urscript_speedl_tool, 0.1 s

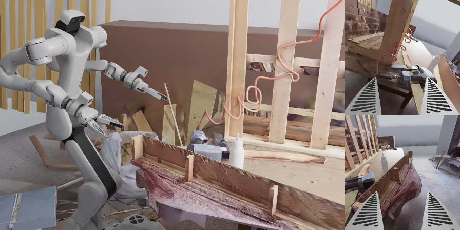R -260 665 1612, 85 39 -36, -40 3 -92, 119. L -54 656 2075, 85 37 -38, -26 -33 -91, 119. Base. Camera 877, 0 34 94, 100 0 0

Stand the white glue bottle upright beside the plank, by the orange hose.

speedl(in_tool([0.000, 0.000, 0.000, 0.00, 0.00, 0.00]), a=5) # right
rq_move(2) # right
speedl(in_tool([0.000, 0.000, 0.000, 0.00, 0.00, 0.00]), a=5) # left
rq_move(2) # left
set_base([0.050, -0.006, -0.02])
